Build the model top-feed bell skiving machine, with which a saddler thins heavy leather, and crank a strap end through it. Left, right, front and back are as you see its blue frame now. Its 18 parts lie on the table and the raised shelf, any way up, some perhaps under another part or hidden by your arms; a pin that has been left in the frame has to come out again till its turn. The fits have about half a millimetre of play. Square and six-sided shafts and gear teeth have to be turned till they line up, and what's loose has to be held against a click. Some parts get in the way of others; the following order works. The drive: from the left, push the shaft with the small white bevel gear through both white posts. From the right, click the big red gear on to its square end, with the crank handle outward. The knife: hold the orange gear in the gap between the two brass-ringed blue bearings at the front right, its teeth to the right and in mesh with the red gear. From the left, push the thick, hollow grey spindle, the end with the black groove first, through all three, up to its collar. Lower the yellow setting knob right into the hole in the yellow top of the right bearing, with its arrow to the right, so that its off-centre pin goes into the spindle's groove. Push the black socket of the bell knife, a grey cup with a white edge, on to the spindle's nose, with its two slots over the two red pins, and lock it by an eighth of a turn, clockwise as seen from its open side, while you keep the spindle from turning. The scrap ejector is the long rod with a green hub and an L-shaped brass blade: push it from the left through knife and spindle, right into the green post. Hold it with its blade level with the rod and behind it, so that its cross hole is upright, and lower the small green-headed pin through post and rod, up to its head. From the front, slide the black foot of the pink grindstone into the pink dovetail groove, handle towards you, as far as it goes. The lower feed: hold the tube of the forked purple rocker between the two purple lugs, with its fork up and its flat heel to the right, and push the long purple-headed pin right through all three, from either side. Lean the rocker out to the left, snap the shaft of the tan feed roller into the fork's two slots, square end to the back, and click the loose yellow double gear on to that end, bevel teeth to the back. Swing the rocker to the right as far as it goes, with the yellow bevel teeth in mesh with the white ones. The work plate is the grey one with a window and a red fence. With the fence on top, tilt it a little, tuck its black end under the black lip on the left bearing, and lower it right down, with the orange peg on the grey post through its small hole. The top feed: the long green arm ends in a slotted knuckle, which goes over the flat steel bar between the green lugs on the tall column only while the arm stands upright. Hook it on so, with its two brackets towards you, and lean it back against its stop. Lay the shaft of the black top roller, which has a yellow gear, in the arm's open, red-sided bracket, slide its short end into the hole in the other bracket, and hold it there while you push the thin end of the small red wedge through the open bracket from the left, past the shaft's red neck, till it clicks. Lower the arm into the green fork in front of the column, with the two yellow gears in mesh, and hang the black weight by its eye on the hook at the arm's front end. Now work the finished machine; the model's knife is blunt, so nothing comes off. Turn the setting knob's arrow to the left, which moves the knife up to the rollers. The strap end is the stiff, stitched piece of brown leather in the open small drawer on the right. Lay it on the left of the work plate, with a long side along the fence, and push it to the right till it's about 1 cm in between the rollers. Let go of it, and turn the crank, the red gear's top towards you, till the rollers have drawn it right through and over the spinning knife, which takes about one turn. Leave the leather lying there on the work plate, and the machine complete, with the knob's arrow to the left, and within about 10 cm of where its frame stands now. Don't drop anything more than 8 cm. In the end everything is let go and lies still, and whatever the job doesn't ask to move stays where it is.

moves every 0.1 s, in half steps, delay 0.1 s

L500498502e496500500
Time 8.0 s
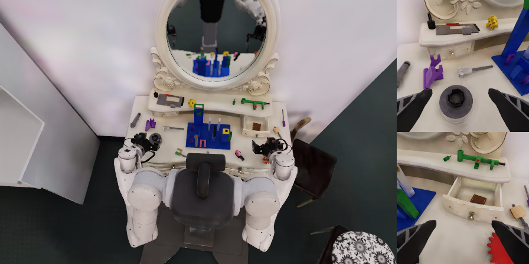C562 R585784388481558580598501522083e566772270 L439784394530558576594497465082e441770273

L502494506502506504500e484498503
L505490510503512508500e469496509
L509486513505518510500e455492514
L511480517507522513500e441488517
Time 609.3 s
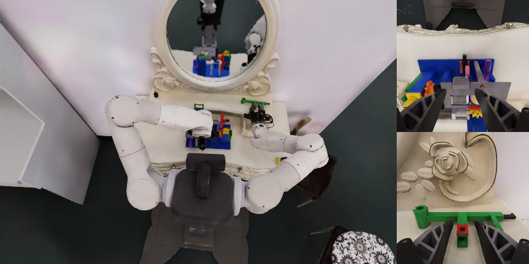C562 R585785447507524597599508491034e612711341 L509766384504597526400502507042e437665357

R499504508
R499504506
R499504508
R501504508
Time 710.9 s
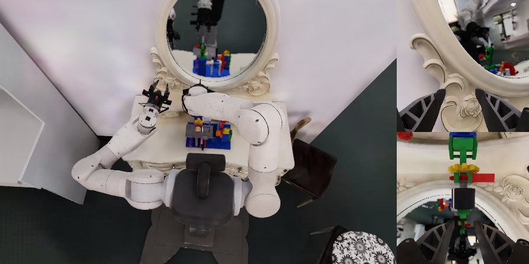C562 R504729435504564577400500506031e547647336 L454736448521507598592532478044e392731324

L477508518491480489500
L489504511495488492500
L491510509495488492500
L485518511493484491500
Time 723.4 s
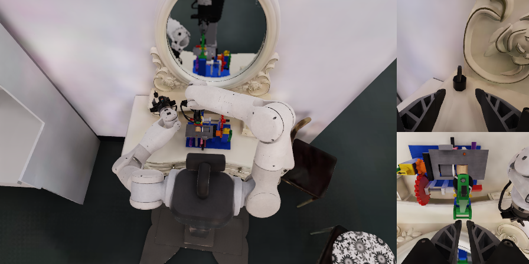C562 R502738410502593537400500506010e556648338 L442781456464538585592500539044e420758338

R498518474488498501500
R500518476488500501500
R498518478488500501500
R500520478488500501500
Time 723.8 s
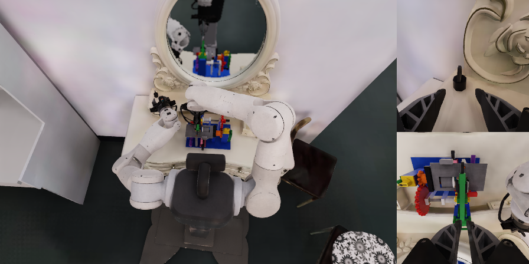C562 R502742405501596529400500506010e556649340 L442781456464538585592500539044e420758338

R498520480490500501500
R498520480490500501500
R498524480488500501500
R500524480488498501500
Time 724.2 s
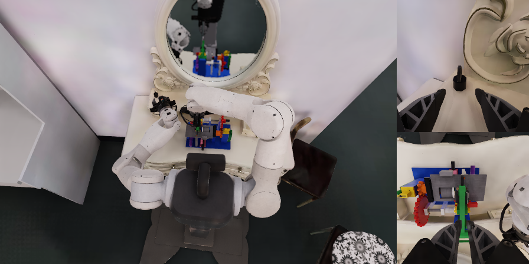C562 R501747401501598522400499506010e556650341 L442781456464538585592500539044e420758338

R501522484490498501500
R501520488490500501500
R501520488490500501500
R501518492492500501500
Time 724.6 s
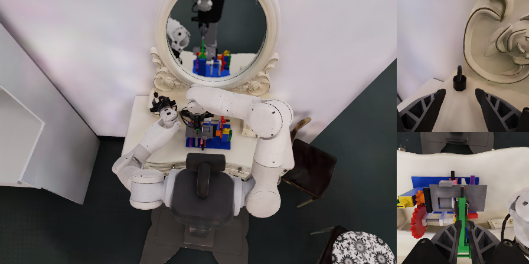C562 R501751398500599515400499505010e556652344 L442781456464538585592500539044e420758338

R501516492494500500500
R501516492494500500500
R499516492494500499500
R500516494494500499500
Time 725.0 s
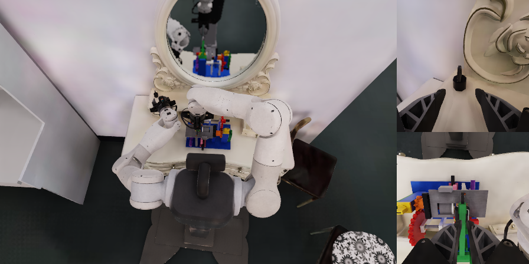C562 R501753397500599511400499506010e556653345 L442781456464538585592500539044e420758338

R500512496494500500500
R502510496
R502508496496500500500
R502510498
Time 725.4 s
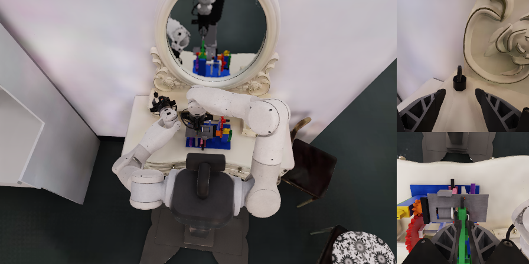C562 R501755396500600509400499505010e556655347 L442781456464538585592500539044e420758338

R502510498496500500500
R502510498
R502510498496500500500
R500510498494500500500
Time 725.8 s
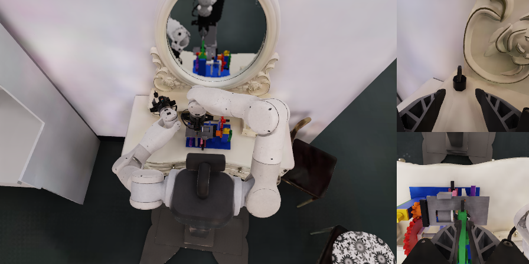C562 R501757395499600506400499505010e556656348 L442781456464538585592500539044e420758338

R500510496
R502510496496500498500
R502512496
R500512498496500500500
